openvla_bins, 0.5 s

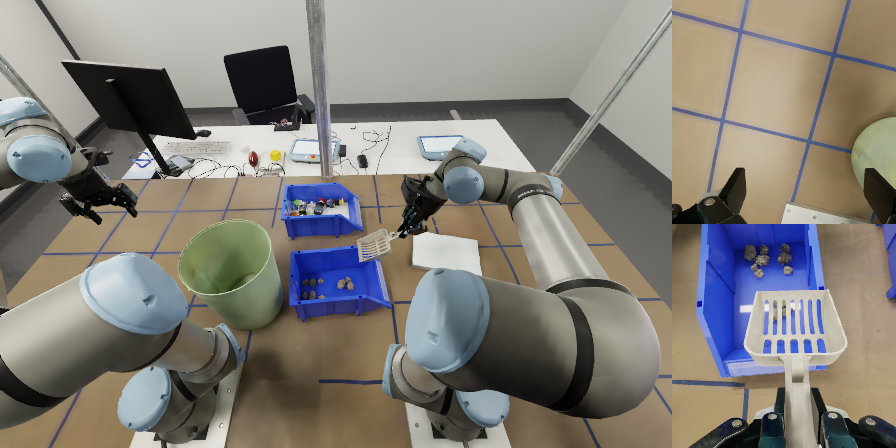R 210 26 847, -39 68 62, -4 -69 73, 21. L -601 -14 743, 2 65 76, 97 -21 15, 88. Camera 917, -3 -65 -76

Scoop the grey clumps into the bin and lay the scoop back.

107 130 95 139 137 112 1 128 128 128 128 128 128 255
